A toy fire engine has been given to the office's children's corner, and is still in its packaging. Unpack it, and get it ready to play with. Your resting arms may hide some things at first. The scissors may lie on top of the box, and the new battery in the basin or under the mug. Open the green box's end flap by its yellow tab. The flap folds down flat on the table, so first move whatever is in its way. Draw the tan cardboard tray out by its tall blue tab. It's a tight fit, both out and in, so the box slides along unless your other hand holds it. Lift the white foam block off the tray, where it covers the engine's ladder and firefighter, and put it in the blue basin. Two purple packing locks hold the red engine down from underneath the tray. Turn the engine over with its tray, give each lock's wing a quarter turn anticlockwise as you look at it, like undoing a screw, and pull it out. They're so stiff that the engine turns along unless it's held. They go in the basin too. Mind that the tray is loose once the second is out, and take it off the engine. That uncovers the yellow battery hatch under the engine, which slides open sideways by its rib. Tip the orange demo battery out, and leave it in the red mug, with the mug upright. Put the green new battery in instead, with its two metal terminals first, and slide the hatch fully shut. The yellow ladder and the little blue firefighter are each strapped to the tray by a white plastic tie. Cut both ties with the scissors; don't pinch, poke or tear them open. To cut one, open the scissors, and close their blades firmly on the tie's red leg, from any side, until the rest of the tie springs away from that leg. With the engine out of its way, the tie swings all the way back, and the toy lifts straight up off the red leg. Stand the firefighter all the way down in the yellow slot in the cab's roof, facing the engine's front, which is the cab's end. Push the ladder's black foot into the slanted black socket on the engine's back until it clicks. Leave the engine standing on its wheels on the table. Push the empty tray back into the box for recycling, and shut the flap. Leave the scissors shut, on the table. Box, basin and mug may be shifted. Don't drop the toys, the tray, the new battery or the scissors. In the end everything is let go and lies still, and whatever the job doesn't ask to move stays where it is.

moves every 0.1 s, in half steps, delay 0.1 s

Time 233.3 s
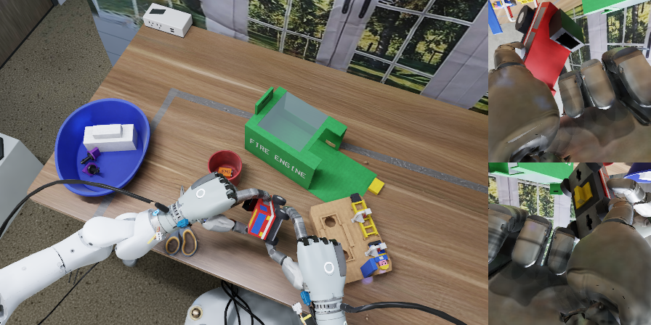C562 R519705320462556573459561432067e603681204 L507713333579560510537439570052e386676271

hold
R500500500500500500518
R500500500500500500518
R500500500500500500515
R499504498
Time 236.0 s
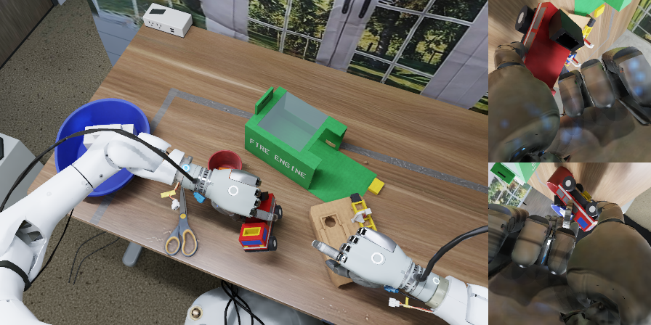C562 R544712309461581545561559448033e617651208 L508727336542588522591460487052e401670299

R552508498505474473494 L522518501524526515490
R551506494503474473500 L521520499524526515490
R549504493503476473500 L521518494522528515490
R545504495506476475500 L519520495522530513490e532474537
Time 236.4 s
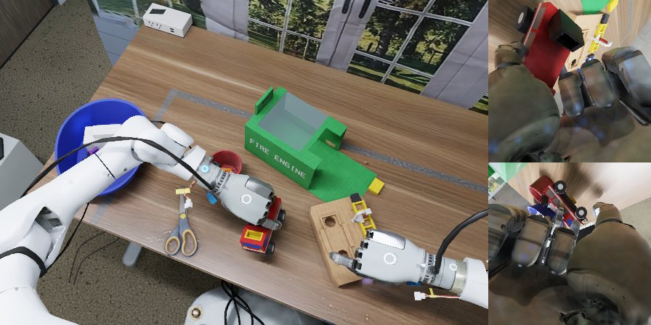C562 R554715307470587540581545463027e618650215 L510733336536588530590475465052e408668305

R542504491506474475500 L518520496524530513490e530468536
R540504492503472473500e499502532 L515524499524532513490
R536504493503474473500e499498532 L515526499521534512490
R530506496504474475500 L518530502518530508490
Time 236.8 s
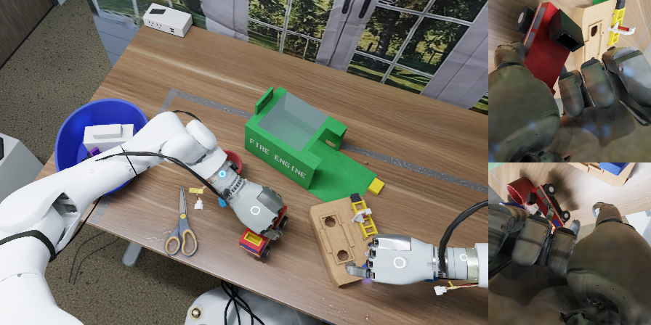C562 R563718304480590538594529482027e618649221 L513738336536586536581490443052e414664311

R528510494504474475500 L513534508516526509490
R509506495502484487500 L506522506510516505490e521474522
R507508495502484487500 L505516502504506501490e507476514
R515516495502482482500e501478521 L496520508
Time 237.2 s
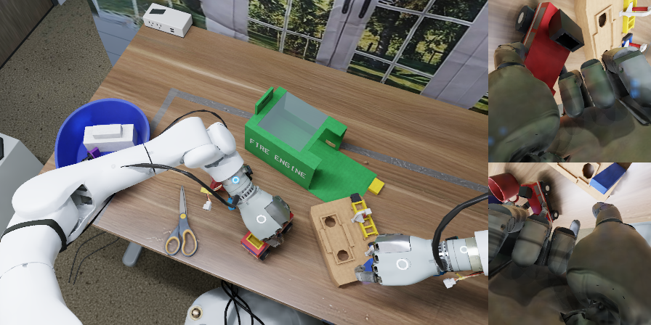C562 R568720304488592537599515496027e618647226 L515743336538585537574497433052e419662314

R509514497503482484500e503466520 L496522506
R510514499502486487500 L499512504
R508514497500490489500 L503504501
R506514498500490489500 Le503484509
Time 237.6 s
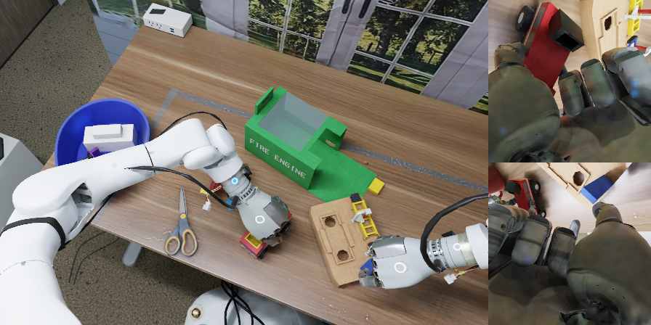C562 R570722304493592538600505506027e618642229 L514745337537585538574497433052e419661315

R504514499500488489500 Le503480509
R504514501500488489500 L495502504
R504510499500492494500 L494502506
R501504497 L496502506
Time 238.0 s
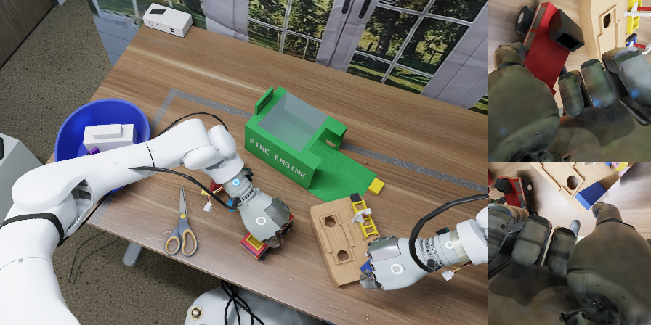C562 R571725304496592539599498513027e618640232 L515745336538585537574497433052e420659316

L498502505
L498502505
L498502505
L498502505
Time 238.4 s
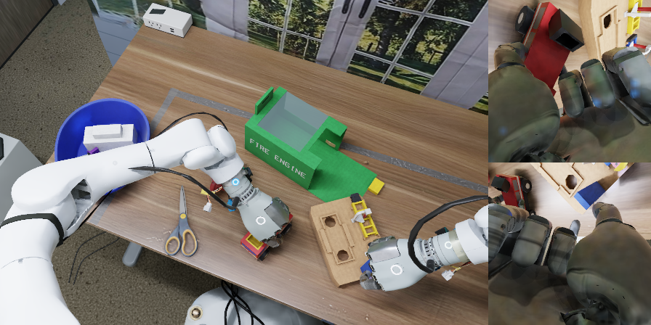C562 R571725304496592538599498514026e617639233 L515745337538585538574497433052e420659316

L498502505
L498502505
L498502505
L499502503
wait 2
R500516506501500497500 L499502503501500502520
R500532513 L499502503501500502520
R501540510 L492474494498496501515
R503538509 L486442484497492499500
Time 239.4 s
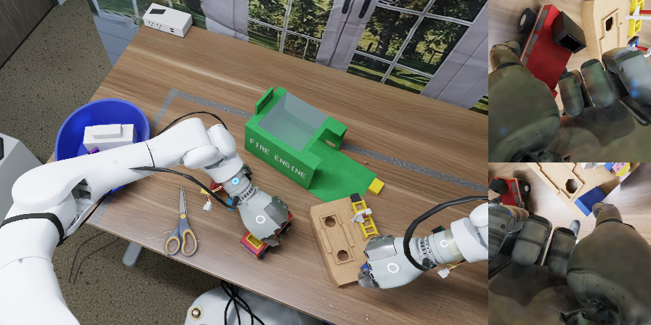C562 R571729306497592539599497514026e617640235 L513745337536585538575498434064e418658316

R503530508e497496514 L489436487499492498500
R503530508500500500500e497494514 L487448488497480497500e457476488
R507532508 L482458485492468496500e445482477
R504522505501500497474 L473468489492464496493
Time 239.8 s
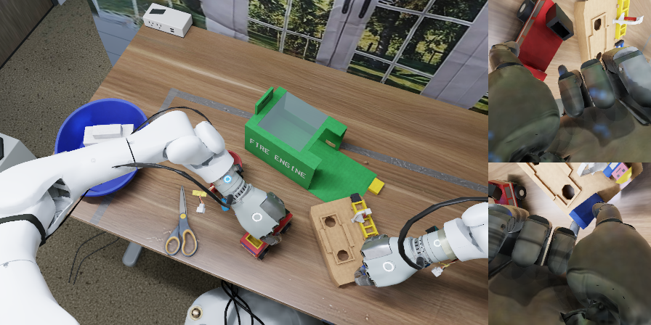C562 R571735308497592539599497514026e616640237 L510734335530586541585495447064e409654313

R502508499499500498474 L474474486492464496493
R492500494500516500495 L473482484490464495494
R484496491500532500495 L474484486491464493500
R483496489499536498495e513494459 L472490487491464493495
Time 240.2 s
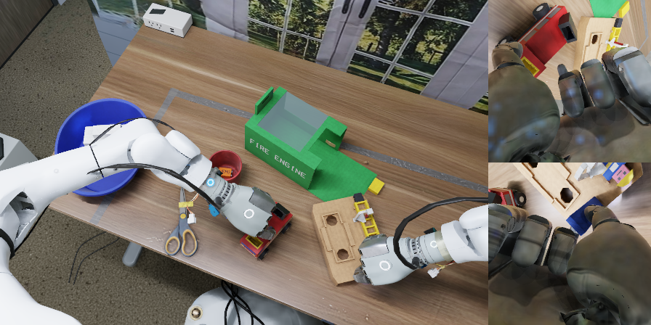C562 R569735308502592539600497502008e617641235 L504730334522588543596489473055e397652305

R480498492499534498495e510494462 L471494485489466493500
R483500495501534497495 L471500485488466491495
R484500497502536499495 L471502485488464491500
R481500500500536500495 L469506484487464492495
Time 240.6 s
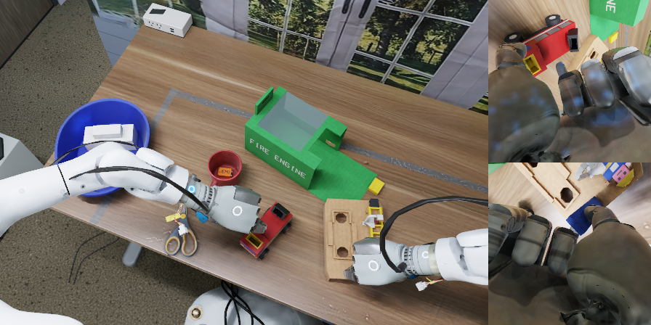C562 R565735307513592537597497475008e618641227 L498729334515590541599483501046e387648295

R482500502500536500495 L468506482486466490500
R485502505501536497495 L466510482486464490500
R484502508500536500495 L465514481486464490500
R482502509500534500495 L462512482485460488492e467518414
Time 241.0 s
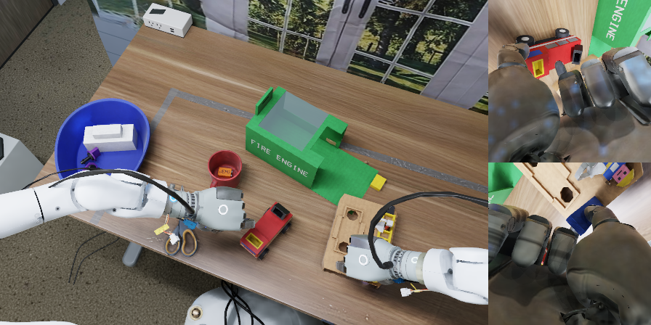C562 R562735309522592532586497449008e619641221 L493731333512592537595478522042e381646286

R485504512500534500495 L449514482482452485492e462518399
R486502514500536500495 L435516485479444484494e457536375
R486502515500536500495 L426518484477436483500e454562349
R488502519500536500495 L411518487474430482495e455574327
